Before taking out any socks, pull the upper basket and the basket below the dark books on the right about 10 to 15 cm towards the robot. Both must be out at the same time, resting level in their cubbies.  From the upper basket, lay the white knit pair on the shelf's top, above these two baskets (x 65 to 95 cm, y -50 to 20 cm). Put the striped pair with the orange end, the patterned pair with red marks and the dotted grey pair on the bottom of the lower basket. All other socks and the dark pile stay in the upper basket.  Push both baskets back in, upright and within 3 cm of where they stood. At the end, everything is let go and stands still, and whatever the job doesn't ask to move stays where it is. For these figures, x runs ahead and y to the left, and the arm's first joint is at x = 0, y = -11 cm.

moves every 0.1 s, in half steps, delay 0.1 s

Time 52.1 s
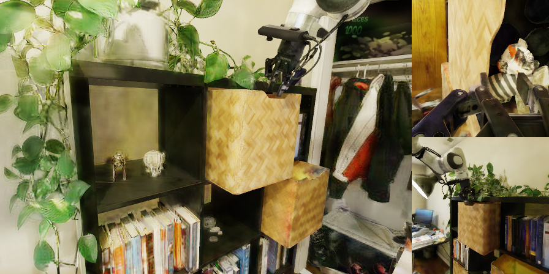C511 R552497424480594526442467575039e658428330

R510538497495502495514
R506524499498502498505
R500510500
hold
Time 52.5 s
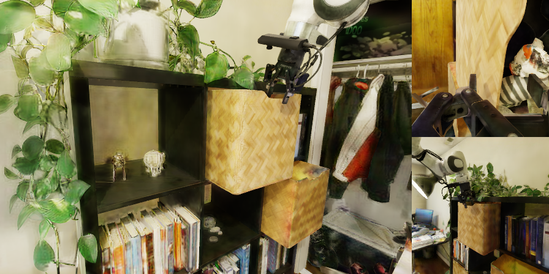C511 R554503423483596523442471576063e657428331

R496496503
R496496503
R496496503
hold
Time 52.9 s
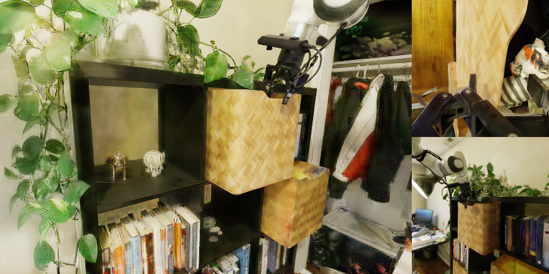C511 R554503423483596523442471576063e657428331

hold
R503454504500498498500
R505410505497494494500
R513410520491484483500
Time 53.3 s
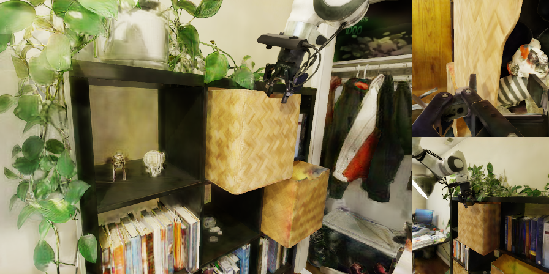C511 R553501424482595524443470576063e657428331

R523426533483474470500
R525464547480466463500
R521494560478462459500
R518512568475460455500
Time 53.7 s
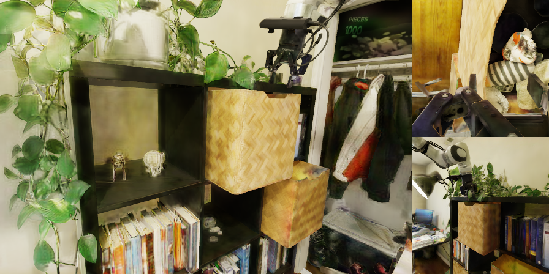C511 R557490426489598517432480571063e654428335

R519516572477460453500
R521514574479460453500
R523510573479460453500
R522504567479462455500
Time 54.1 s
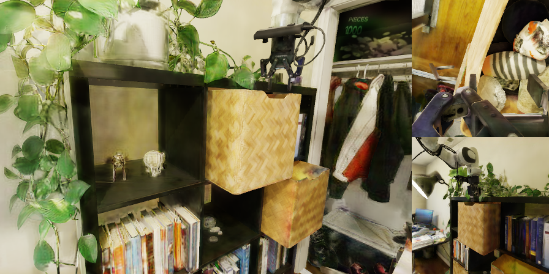C511 R560494433506600506419502558063e643427346

R521500561482466458500
R519498556484470464500
R516494542490480473500
R516492536492482477500
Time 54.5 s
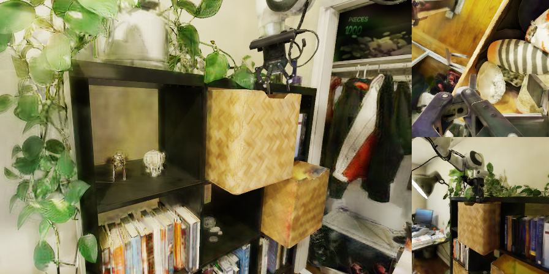C511 R562496440522598500413519544063e633429356

R519490532493484479500
R521490531492484477500
R521492531492484477500
R519494532490484477500
